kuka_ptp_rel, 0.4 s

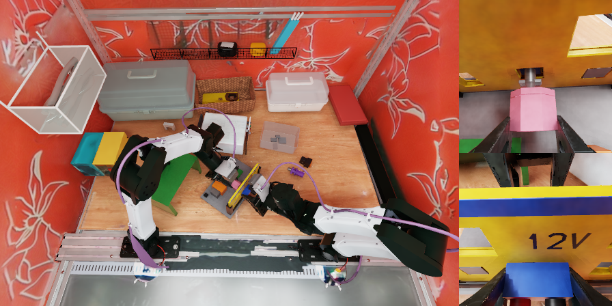R joints 57 70 13 30 2 2, 183 -34 67, 51 72 -47, 81 -58 0, 43. L joints -32 111 71 -52 48 97, 220 23 63, -41 -63 -67, -80 59 -7, 32. Camera -117 12 845, 51 3 -86, 2 -100 -2

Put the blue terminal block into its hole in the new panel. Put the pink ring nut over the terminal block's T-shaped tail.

R: GRIP(0.0)
L: PTP_REL {A1 -1.96, A2 -0.48, A3 -0.73, A4 2.42, A5 -0.09, A6 -3.01}
L: GRIP(0.0)
